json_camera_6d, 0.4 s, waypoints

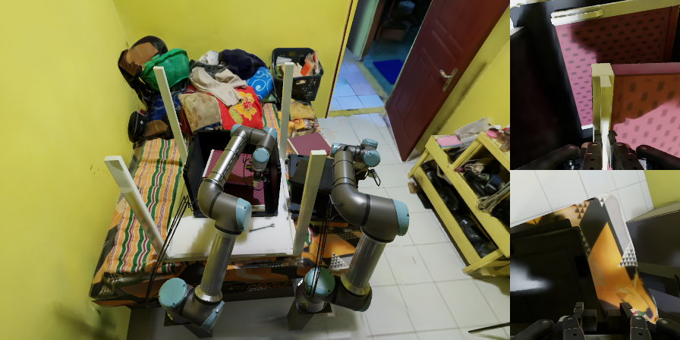R 516 141 1373, -19 90 40, -31 34 -89, 43. L 10 11 1430, -6 23 97, -98 -18 -2, 9. Camera 1328, 0 -65 -76
{"right": {"position": [0.516, 0.141, 1.373], "rotation": [0.934, 0.289, -0.210, -0.305, 0.339, -0.890], "gripper": 0.043}, "left": {"position": [0.010, 0.011, 1.430], "rotation": [-0.171, 0.956, -0.236, -0.984, -0.180, -0.015], "gripper": 0.009}}

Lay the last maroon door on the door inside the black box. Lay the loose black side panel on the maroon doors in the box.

{"right": {"position": [0.516, 0.141, 1.373], "rotation": [0.934, 0.290, -0.210, -0.306, 0.339, -0.890], "gripper": 0.003}, "left": {"position": [0.010, 0.066, 1.500], "rotation": [-0.100, 0.957, -0.272, -0.995, -0.092, 0.044], "gripper": 0.000}}
